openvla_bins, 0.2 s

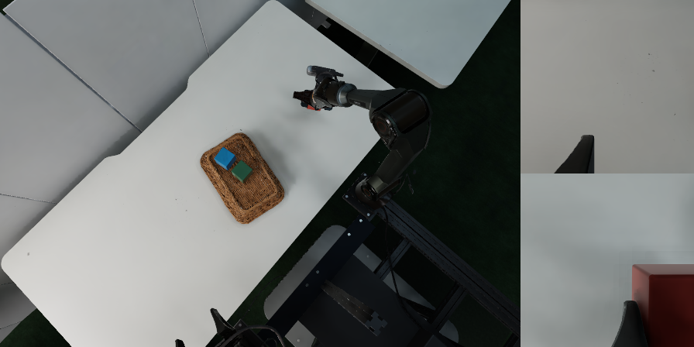R 192 -249 1016, 4 -12 99, 98 19 -1, 49. L -142 352 662, -48 -53 70, 77 -64 5, 97. Camera 1018, 0 -21 -98

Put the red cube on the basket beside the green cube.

116 144 117 129 125 113 13 128 128 128 128 128 128 255
